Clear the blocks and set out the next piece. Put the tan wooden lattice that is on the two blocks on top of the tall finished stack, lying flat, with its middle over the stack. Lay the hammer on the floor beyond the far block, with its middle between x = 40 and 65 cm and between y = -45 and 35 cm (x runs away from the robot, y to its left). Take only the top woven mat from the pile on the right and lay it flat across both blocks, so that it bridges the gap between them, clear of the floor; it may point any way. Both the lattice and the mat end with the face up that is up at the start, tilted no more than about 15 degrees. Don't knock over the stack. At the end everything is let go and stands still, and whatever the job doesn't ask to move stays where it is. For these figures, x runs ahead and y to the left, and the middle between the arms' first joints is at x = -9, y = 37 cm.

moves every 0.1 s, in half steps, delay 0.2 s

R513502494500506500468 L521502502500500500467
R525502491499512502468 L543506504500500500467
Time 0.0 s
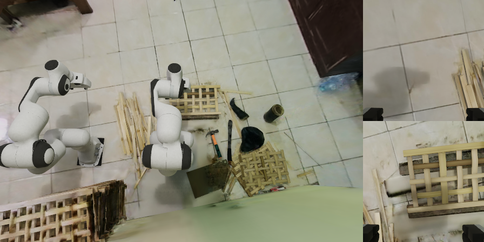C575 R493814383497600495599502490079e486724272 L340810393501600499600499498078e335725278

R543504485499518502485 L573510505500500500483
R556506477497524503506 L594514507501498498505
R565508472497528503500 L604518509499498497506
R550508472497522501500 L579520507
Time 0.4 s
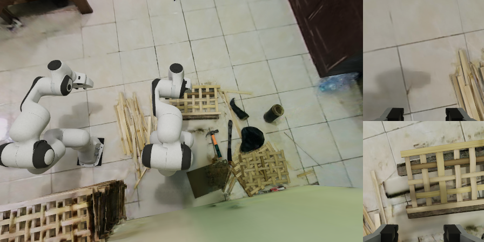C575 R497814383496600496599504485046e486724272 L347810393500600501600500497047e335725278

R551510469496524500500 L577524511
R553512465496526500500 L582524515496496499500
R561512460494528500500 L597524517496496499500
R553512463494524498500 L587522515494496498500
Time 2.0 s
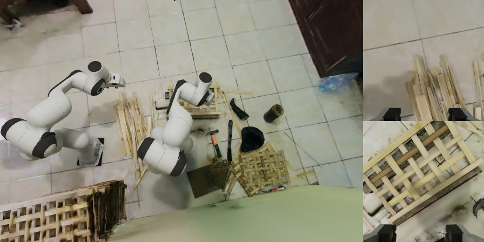C575 R527816371488599497581508442046e481725272 L393816396499600504600501497045e341719296

R555520470490524503500 L592526513494498498500
R557518471489526500500 L593526515
R563518467489528500500 L598526517
R556516473489524500500 L584526516
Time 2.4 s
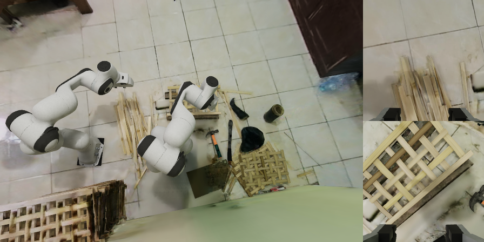C575 R533818367485599498573510433046e480724273 L405817397501600504600499497045e344719304

R555518470491524501500 L588526517
R556520468491526501500 L591528519
R558520463488530502500 L600528518
R551520469491524501500 L586526517497498501500
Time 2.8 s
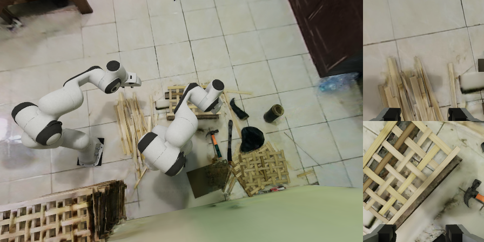C575 R540819362483599499564510423046e480723276 L419819398501600504600499498045e347719313

R550520466491524501500 L590528516
R549520463489526500500 L592528517
R551522458488528502500 L600530518499498502500
R545520462491524501500 L587528515
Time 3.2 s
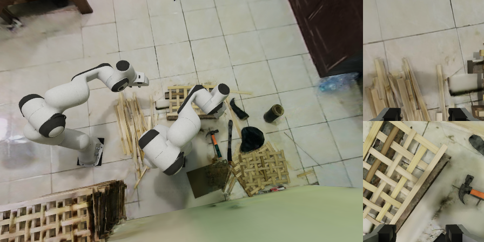C575 R546820358481598500553510416046e480723277 L431820399501600504600499498045e351720323

R544522459491524501500 L591528514
R545522456490526503500 L593528515
R545524451488528502500 L601528516
R540522458490524503500 L585526514
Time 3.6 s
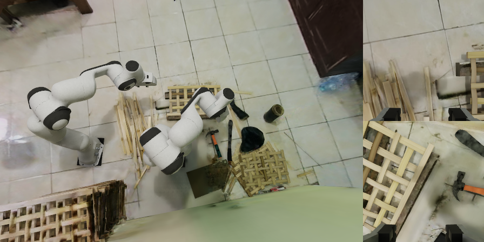C575 R551822353480598501543510410046e480722279 L443822400502600505600498498045e355723332

R539522455490524503500 L588528516496498505500
R538524453490526503500 L590528516498498506500
R540526447488528502500 L598528517
R534524453489524500500 L584528516
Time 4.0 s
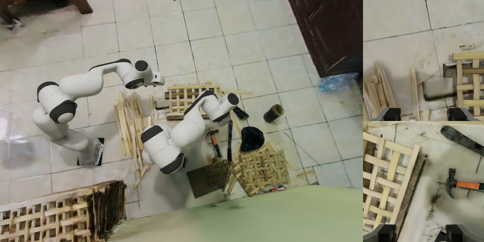C575 R555824347478597502531509405046e480722280 L455824401502600505600498498045e360728340

R533524449489524500500 L586530517
R530526445490526503500 L589534520
R531528439490528503500 L595534520
R528526446490524503500 L583532518
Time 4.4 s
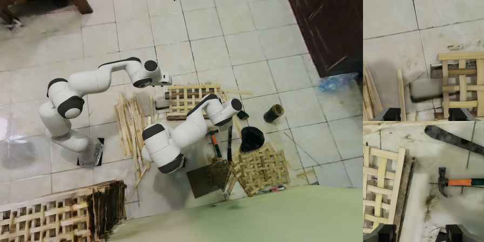C575 R558826341477597503521508403046e480721281 L466825401502600505600498497045e366733346

R524528445490524503500 L585538514
R521530442490526503500 L587544513502496505500
R521532435490528503500 L594548511502496505500
R516528442490524503500 L580544510502496505500
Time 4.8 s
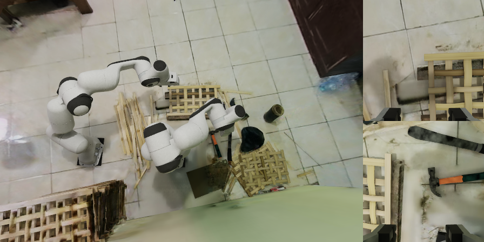C575 R562828335476597505509507401046e480721282 L478827402502600504600498497045e373740351

R513530439490524503500 L581550506
R512532436490524503500 L581556506
R511536429490528504500 L587562504
R506534440492524503500 L574556503
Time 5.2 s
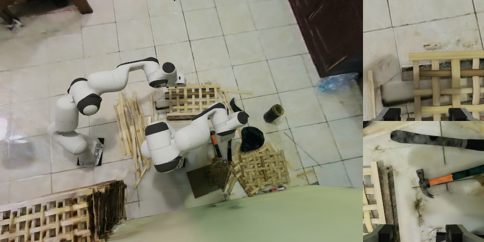C575 R565830326475597507495506400046e480721283 L491833401502600505600498498045e383750354

R506534442492522503500 L573560501
R504532446490520503500 L566560500
R503530448490520503500 L560558500
R502528451490518503500 L553554502503496503500
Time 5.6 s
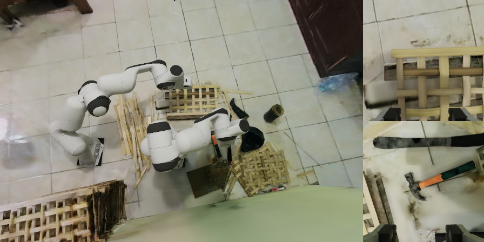C575 R566832318475596509484505401046e481721284 L501839399502600504600499498045e391759355

R502526458492514503500 L544548502503496503500
R499524470492510503500 L532534506505498504500
R500522474493508502500 L526530506505498504500
R500520474493508502500 L522526504505498504500
